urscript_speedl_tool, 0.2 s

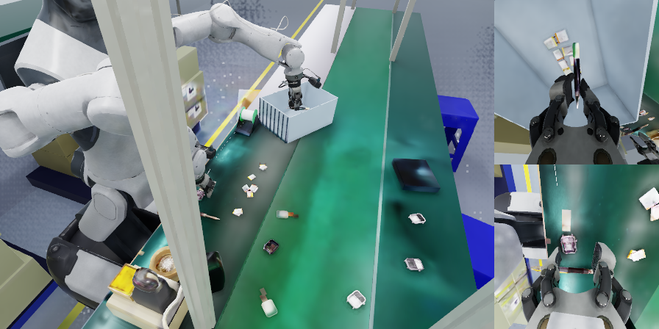R -157 748 696, 6 92 40, 95 7 -31, 60. L 230 695 1161, 18 98 -3, 20 -7 -98, 10. Camera 803, 0 67 74, 100 0 0

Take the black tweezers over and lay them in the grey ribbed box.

speedl(in_tool([-0.015, -0.038, 0.018, -0.04, -0.07, -0.17]), a=5) # right
rq_move(128) # right
speedl(in_tool([-0.001, -0.032, 0.084, 0.09, 0.04, -0.01]), a=5) # left
rq_move(255) # left
